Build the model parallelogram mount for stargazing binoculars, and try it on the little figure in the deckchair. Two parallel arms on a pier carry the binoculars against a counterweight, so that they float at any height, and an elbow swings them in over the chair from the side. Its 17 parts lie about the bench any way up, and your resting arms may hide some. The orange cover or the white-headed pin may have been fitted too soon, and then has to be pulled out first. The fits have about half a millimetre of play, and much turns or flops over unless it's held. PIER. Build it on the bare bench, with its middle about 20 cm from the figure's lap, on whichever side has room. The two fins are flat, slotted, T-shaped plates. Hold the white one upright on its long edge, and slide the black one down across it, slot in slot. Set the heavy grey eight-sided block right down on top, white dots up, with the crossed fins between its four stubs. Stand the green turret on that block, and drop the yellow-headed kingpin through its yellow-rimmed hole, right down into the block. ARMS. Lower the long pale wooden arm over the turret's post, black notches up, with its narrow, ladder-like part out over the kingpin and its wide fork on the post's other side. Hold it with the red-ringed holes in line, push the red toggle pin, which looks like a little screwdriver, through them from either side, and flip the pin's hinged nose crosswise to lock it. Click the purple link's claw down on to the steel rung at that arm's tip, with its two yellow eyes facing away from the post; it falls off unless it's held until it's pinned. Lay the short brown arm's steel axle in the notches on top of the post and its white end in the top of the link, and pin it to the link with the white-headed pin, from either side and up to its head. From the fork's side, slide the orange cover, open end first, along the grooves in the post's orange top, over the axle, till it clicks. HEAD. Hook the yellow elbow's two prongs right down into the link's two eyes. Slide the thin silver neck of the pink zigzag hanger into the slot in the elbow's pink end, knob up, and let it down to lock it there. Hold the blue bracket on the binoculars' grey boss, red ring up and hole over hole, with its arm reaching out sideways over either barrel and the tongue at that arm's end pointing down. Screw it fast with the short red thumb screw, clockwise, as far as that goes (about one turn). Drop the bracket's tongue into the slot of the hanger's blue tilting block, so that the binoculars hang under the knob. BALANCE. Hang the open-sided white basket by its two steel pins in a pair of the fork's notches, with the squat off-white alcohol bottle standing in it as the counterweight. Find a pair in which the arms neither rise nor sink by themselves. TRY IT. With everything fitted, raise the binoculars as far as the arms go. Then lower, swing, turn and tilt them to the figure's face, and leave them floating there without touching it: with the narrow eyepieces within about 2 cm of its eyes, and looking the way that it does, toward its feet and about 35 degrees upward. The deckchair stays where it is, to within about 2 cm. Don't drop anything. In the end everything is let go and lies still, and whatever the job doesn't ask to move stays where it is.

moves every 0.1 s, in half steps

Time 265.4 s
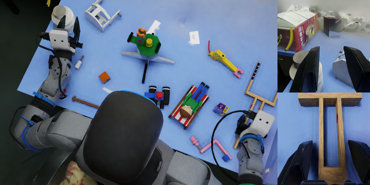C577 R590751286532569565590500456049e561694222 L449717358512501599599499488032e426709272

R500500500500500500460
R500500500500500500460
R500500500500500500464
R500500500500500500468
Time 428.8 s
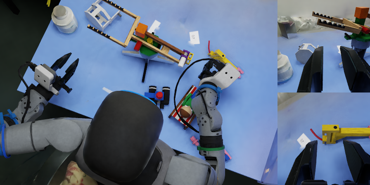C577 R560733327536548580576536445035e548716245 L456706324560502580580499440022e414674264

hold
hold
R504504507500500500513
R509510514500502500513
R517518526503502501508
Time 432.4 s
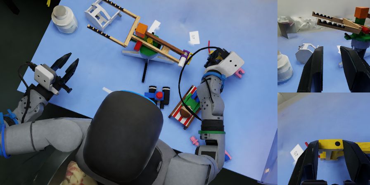C577 R566738337537547580575535444031e548715255 L456706324560502580580499440022e414674264

R500464500
R504466488501508504490
R510472473501516504490
R522480446501532504490
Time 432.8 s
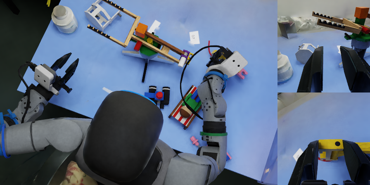C577 R568733334543547577571535439031e548715253 L456706324560502580580499440022e414674264

R530486426501544502490
R537486405503558501490
R546486393504566499490
R548488386504570499490
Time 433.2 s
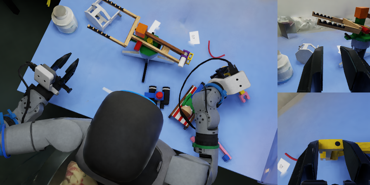C577 R574732318565548559547536419031e543718247 L456706324560502580580499440022e414674264

R549490384502572499490
R545492391502568499490
R541496397502562499490
R534502414501550497490
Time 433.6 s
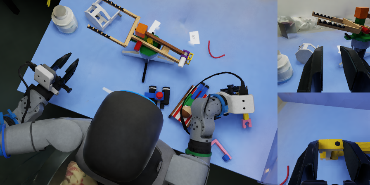C577 R581731300583548530512537408031e537720243 L456706324560502580580499440022e414674264

R528506427499542498490
R517518452499526498490
R510530469498516501490
R503534484498506501490e472504497
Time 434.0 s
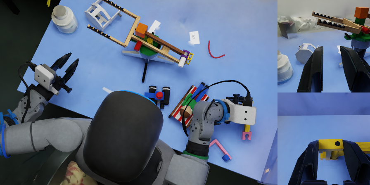C577 R584734293586547517497537407031e534720241 L456706324560502580580499440022e414674264

R500530494e473504501
R500520494
R501510496
R499506496
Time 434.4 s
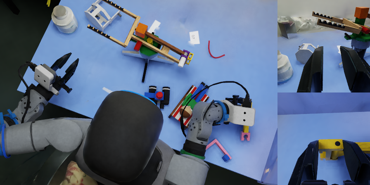C577 R585737292587547516497537407031e532721242 L456706324560502580580499440022e414674264

R497506497
R497506497
R497506497
R497504499
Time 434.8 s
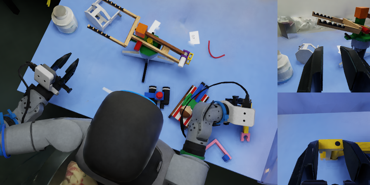C577 R585737292587547516497537407031e531721241 L456706324560502580580499440022e414674264

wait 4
R500504500
R500506500
R500506500
R500506500
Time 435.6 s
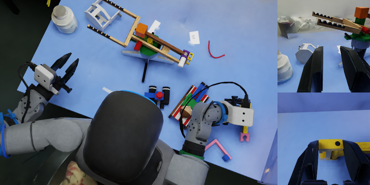C577 R584738292586548516497536407031e531721241 L456706324560502580580499440022e414674264

R499508498
R499508498
R500508500
R500506500
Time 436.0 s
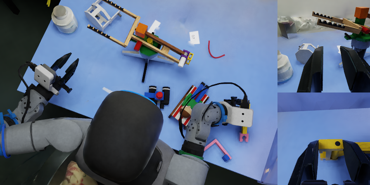C577 R584740292586548516497536407031e531721241 L456706324560502580580499440022e414674264

R500506500
R501506502
R500508500
R500506500
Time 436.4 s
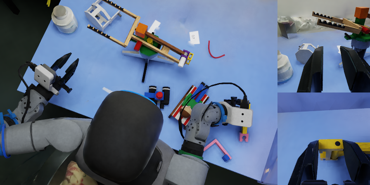C577 R585740292587546516497537407031e530721241 L456706324560502580580499440022e414674264

R500500500500500500490
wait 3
R500500500500500500514
R500500500500500500512
R500500500500500500510
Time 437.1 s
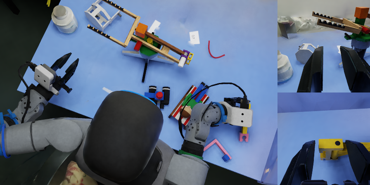C577 R585740292587546516498537407042e530721241 L456706324560502580580499440022e414674264

hold
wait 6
R491496499
R482492496
R473484496
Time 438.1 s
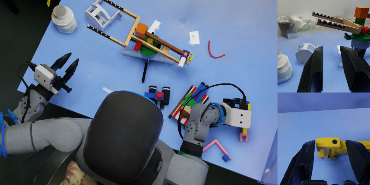C577 R583739291587547515496537407042e530721240 L456706324560502580580499440022e414674264

R470480498
R472480497499492498500
R475480496497486497500
R484482497492470496500
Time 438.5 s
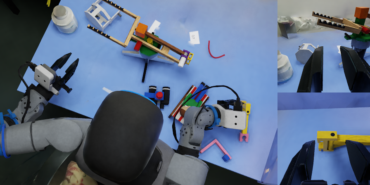C577 R579737290587546519502535406042e529720236 L456706324560502580580499440022e414674264

R492484496490460495500
R497490499488444496500
R499492503486436496500
R503492501484430497500
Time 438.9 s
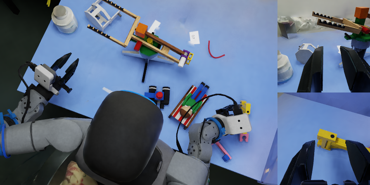C577 R579735288578546542534525409042e536715224 L456706324560502580580499440022e414674264

R504492501484430497500
R508492497486432496500
R509490497486434496500
R511490496485434494500
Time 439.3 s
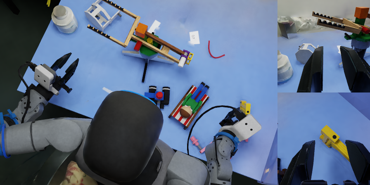C577 R579735288556550566571514430042e546702214 L456706324560502580580499440022e414674264

R514490493484434495500
R518490492485436494500
R522488490485436493500
R524488490487442492500
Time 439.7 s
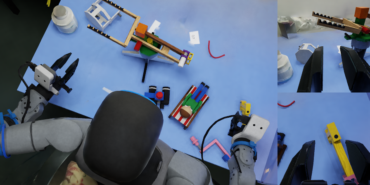C577 R580735286526557578593507464042e554690211 L456706324560502580580499440022e414674264

R526486489487446492500
R525486492491456492500
R525486492491464492500
R521486495496476493500
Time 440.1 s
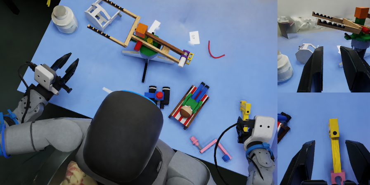C577 R581735284505563578599504491042e559684213 L456706324560502580580499440022e414674264

R522486497497484492500
R519488500500494494500
R519488500502498493500
R515488501
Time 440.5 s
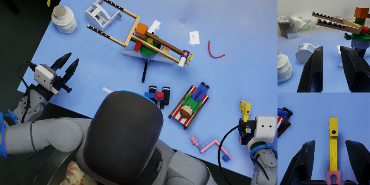C577 R581734284501564577600503497042e560683214 L456706324560502580580499440022e414674264

R515488501
R515488501
R515490501
R513490502
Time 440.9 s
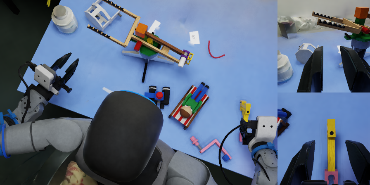C577 R582734284502563577600501496042e560683214 L456706324560502580580499440022e414674264

R509494501
R505496502
R502498499
hold
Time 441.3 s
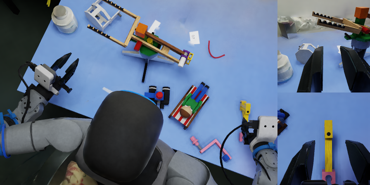C577 R583733284503563577600500496042e560682214 L456706324560502580580499440022e414674264

hold
hold
hold
R499508509500500500488
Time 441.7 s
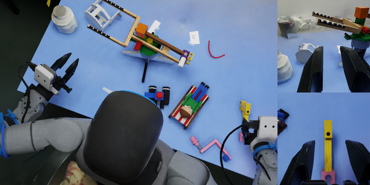C577 R583733284503563578600500496039e560683215 L456706324560502580580499440022e414674264

R499514515500498500488
R499528522498498501493
R501542521
R499548522
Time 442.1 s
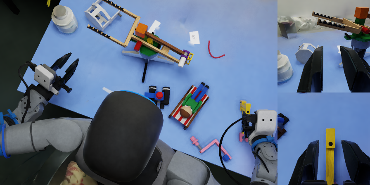C577 R583736290501561579600500498031e562687218 L456706324560502580580499440022e414674264

R500548517
R499542511
R501536508
R500528506
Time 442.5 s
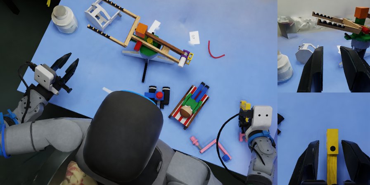C577 R583742293501562578600501498031e562691221 L456706324560502580580499440022e414674264

R500522506
R499514503
R500510500
R499506498
